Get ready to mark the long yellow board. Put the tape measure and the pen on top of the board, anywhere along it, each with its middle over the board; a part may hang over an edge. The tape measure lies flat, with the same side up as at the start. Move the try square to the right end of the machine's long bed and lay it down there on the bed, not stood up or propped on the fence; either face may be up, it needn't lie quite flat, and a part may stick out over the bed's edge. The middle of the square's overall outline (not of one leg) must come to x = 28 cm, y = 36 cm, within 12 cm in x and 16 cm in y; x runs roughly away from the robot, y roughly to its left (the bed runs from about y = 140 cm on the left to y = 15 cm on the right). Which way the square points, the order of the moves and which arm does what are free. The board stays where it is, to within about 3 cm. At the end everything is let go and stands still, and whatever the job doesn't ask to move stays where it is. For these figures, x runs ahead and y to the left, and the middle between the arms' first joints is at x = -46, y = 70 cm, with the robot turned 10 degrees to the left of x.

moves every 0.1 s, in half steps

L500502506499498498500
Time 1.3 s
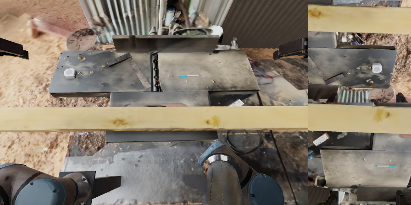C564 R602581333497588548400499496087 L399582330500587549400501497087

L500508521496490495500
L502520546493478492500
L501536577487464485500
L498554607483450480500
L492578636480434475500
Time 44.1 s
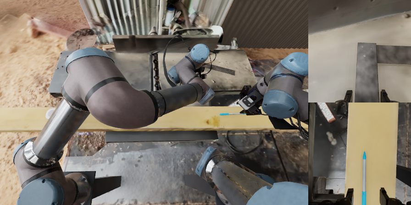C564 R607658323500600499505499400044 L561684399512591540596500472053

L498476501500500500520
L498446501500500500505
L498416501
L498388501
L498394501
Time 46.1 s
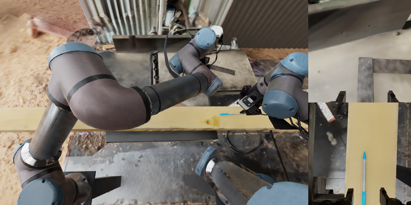C564 R607658323500600499505499400044 L560666398512591540596500472066

hold
hold
hold
hold
hold
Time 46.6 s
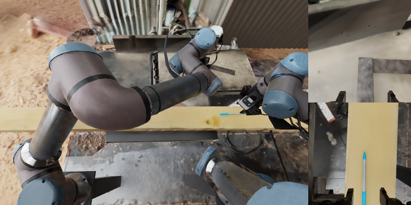C564 R607658323500600499505499400044 L560666399512591540596500472066

hold
hold
hold
hold
hold
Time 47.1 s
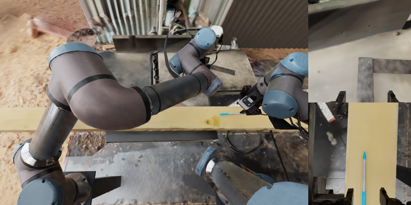C564 R607658323500600499505499400044 L560666399512591540596500472066

done
